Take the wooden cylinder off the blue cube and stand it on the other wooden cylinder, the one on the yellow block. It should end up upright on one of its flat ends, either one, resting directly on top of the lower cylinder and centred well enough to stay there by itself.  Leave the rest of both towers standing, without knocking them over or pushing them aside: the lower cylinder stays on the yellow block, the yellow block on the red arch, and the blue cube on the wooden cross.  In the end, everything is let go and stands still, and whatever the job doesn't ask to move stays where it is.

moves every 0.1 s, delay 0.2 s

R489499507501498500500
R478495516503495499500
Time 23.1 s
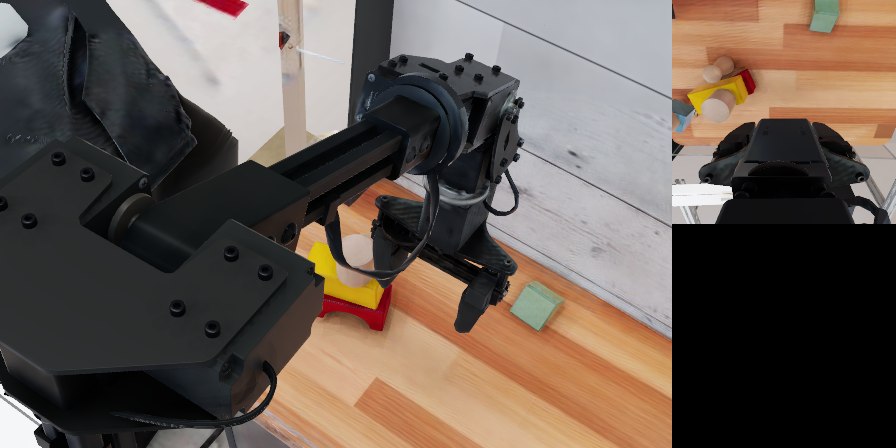C554 R519633330492598484419503558056

R462495525507485498500
R450496531510476497500
R445497534511473497500
R443499534511472498500
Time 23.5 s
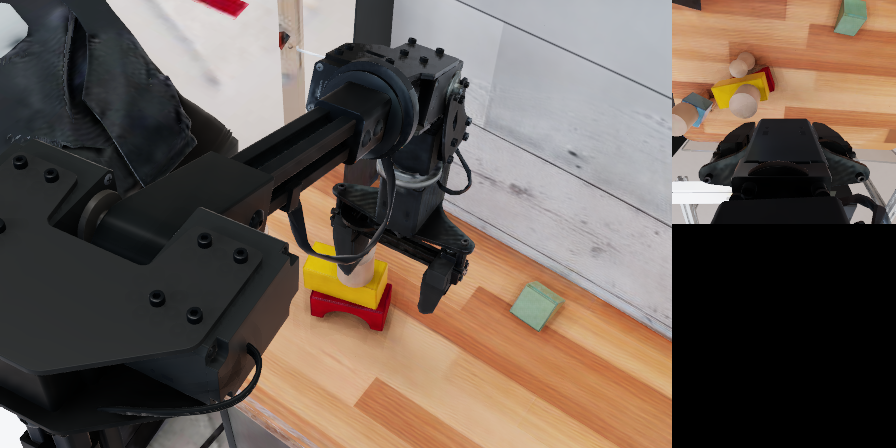C554 R510633335496599486413503550056

R453504526508480499500
R463505520505489500500
R478508512503495500500
R489509507502498501500
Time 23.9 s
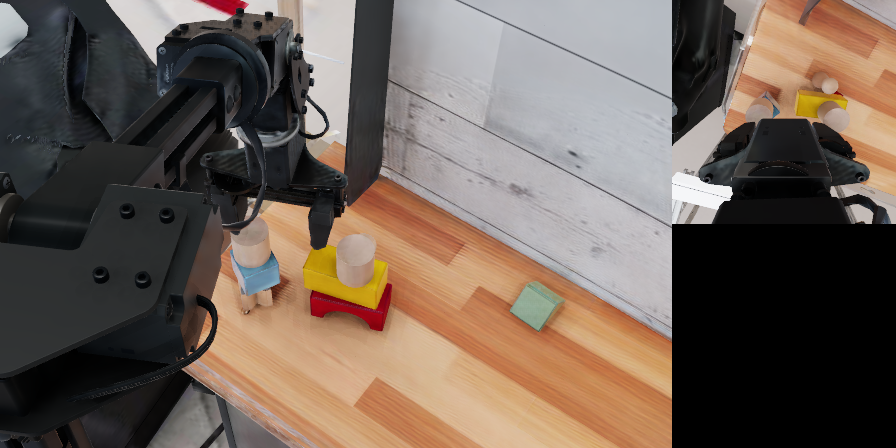C554 R491634346502600497402503522056

R495505504
R497502502
R497499502
R496499502
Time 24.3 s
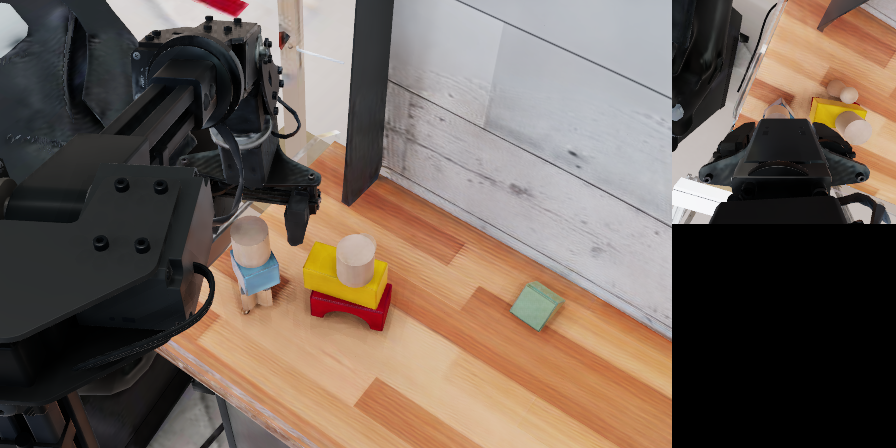C554 R488637348503600498402503519056

R496499502
R497499503
R498499503
R498499501
R498499501
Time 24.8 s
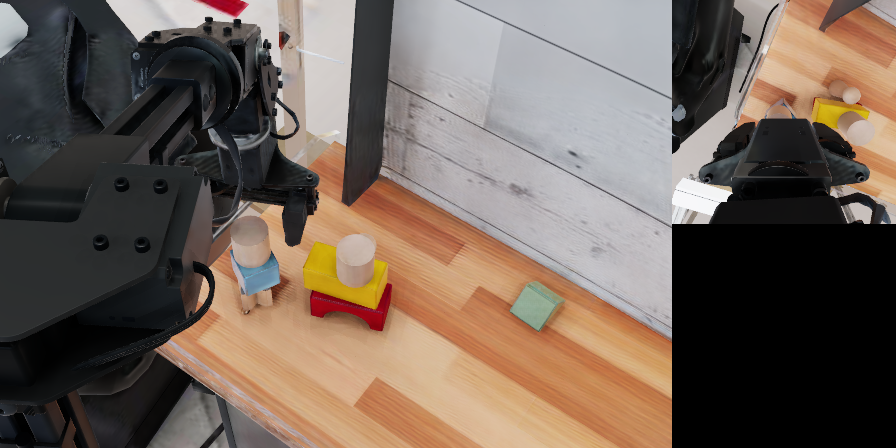C554 R488637348502600499402502520056

hold
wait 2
R499505501
R498511501
R498515500
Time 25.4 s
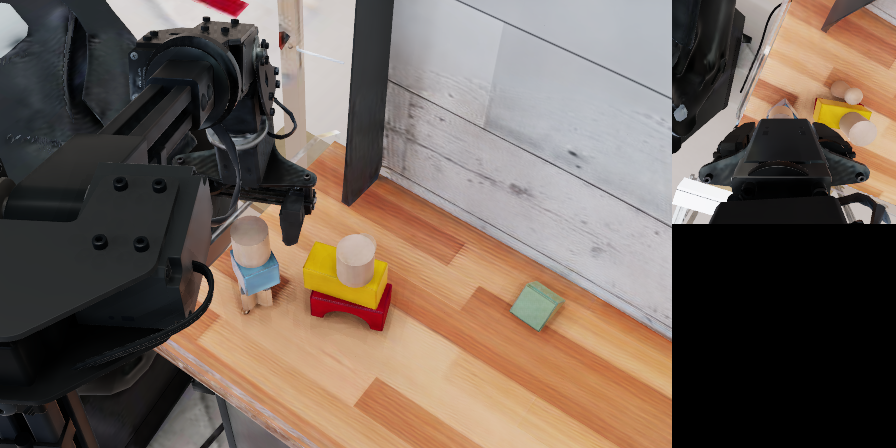C554 R487637349501600500402502519056

R499517498
R500512498
R499509498
R499505499499500500461
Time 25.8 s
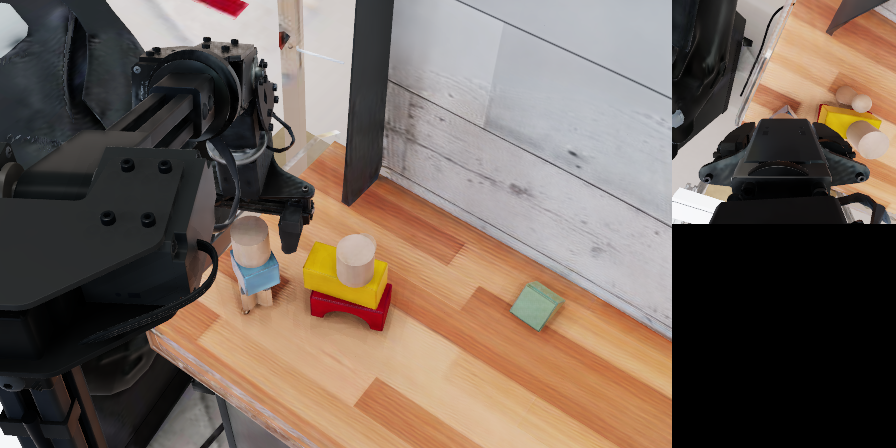C554 R487642350502600501402501519056

R499503498499500500461
R500502499499500500475
R500502499499500500490
R500501499500500500490
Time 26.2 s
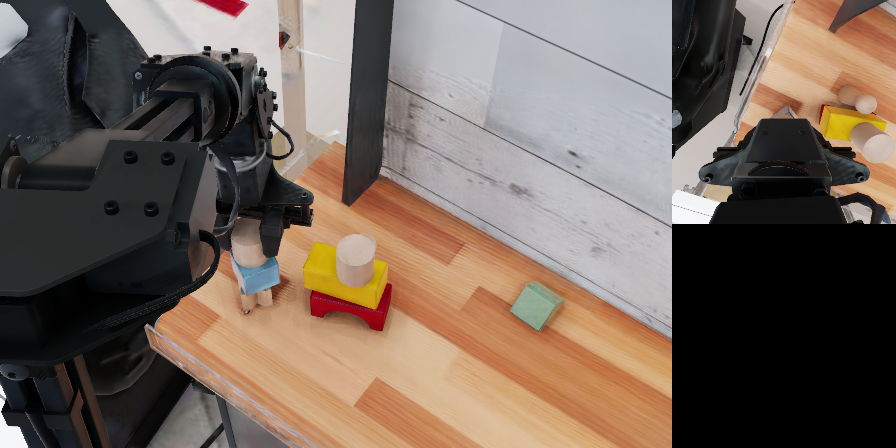C554 R487643349501600500402501519028

R500502499499500500490
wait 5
R500492501502500500490
R500483503504500500490
R509467500503500500490
R518455497
R538460494502500499490
R554471487501501499490
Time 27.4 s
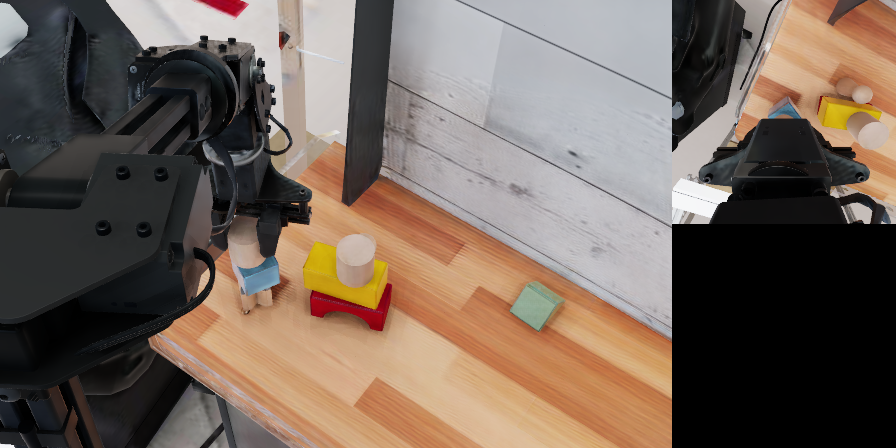C554 R487638347501600497402501518028

R549489487500503500490
R538502490501503499490
R521507495
R509509499
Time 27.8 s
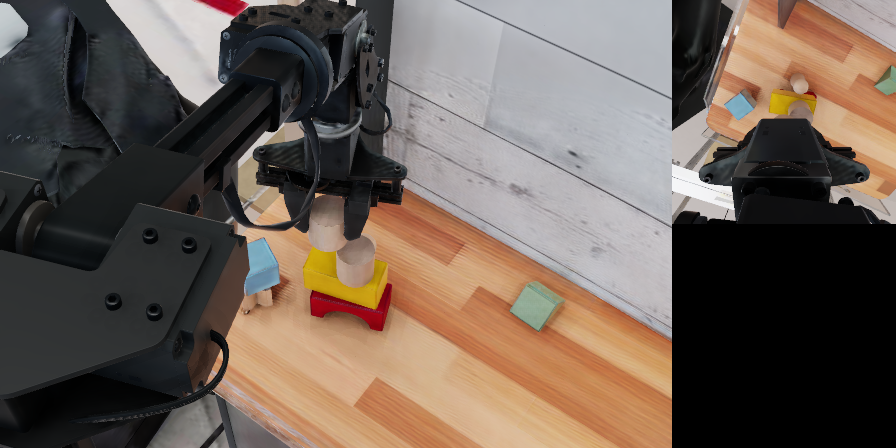C554 R503630344499600497402500519028

R504505500
R503501498
R502499499
R503498500
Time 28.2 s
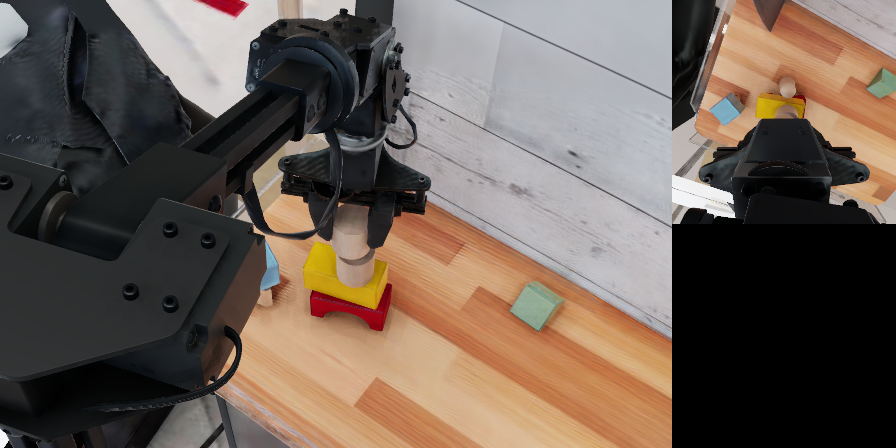C554 R506632344500600499402500519028

R503498499
R503498499
R503498500
hold
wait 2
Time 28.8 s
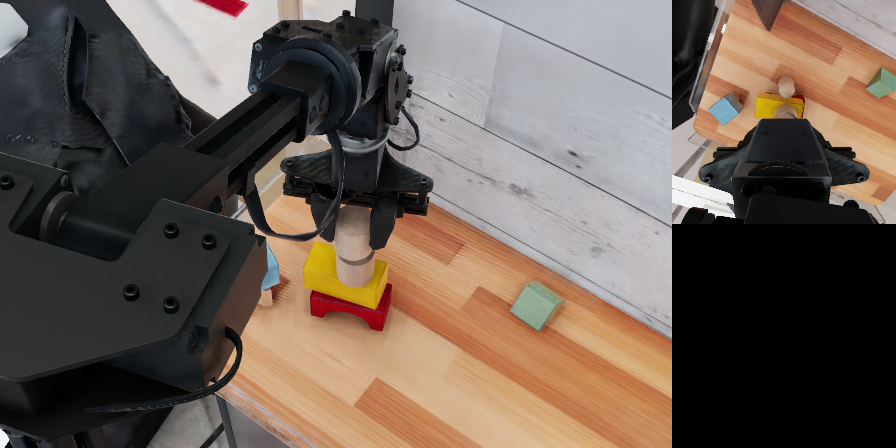C554 R506632344500600499402500519028

R501502500
R501504500
R501504500
R500505500
R500505500
R499504499
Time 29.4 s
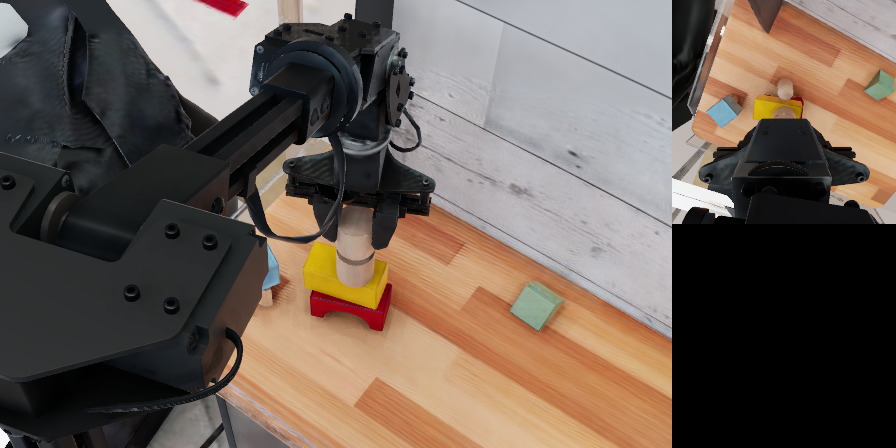C554 R507633344501600500402501519028

R500503499
hold
hold
hold
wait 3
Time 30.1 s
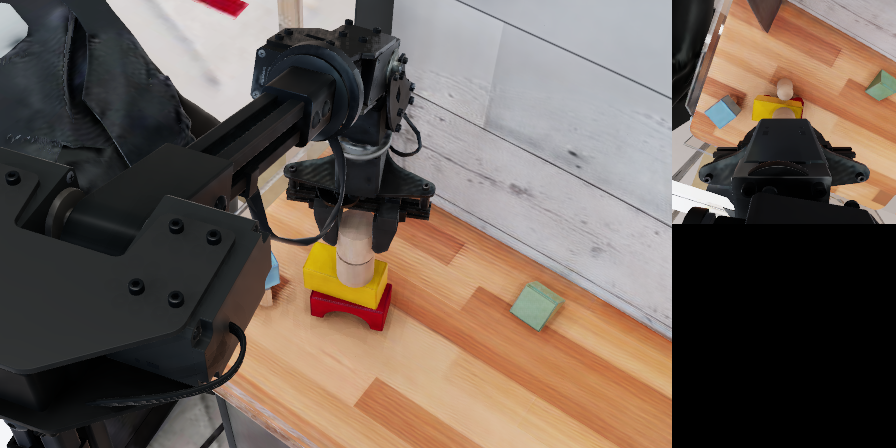C554 R507634344501600500402501519028

hold
R500499500500500500520
R500500500500500500520
R499500500500500500513
hold
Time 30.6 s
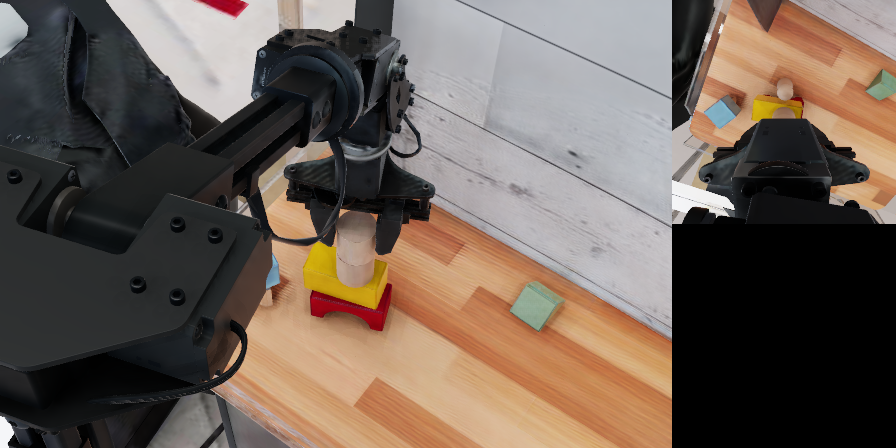C554 R507634344500600500402501519039

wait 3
R500491500500500500509
R500482501500500500509
R500470501501500500505
R501461502
